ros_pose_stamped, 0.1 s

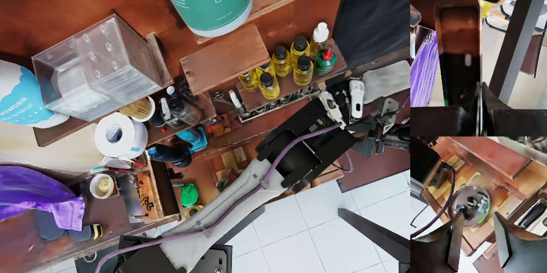R 282 -106 176, 23 95 -24, 90 -29 -32, 41. L 133 150 198, -29 73 -62, -78 -56 -29, 3. Camera 147 20 1070, 14 28 -95, 4 -96 -27
right_pose: {position: {x: 0.2824, y: -0.1060, z: 0.1764}, orientation: {x: -0.690, y: -0.377, z: -0.414, w: 0.459}}
right_gripper: {position: 0.0405}
left_pose: {position: {x: 0.1332, y: 0.1496, z: 0.1985}, orientation: {x: -0.827, y: 0.357, z: 0.309, w: 0.306}}
left_gripper: {position: 0.0029}

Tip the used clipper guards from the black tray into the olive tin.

right_pose: {position: {x: 0.2824, y: -0.1060, z: 0.1764}, orientation: {x: -0.689, y: -0.377, z: -0.414, w: 0.459}}
right_gripper: {position: 0.0403}
left_pose: {position: {x: 0.1606, y: 0.1094, z: 0.1736}, orientation: {x: -0.906, y: 0.250, z: 0.191, w: 0.283}}
left_gripper: {position: 0.0000}
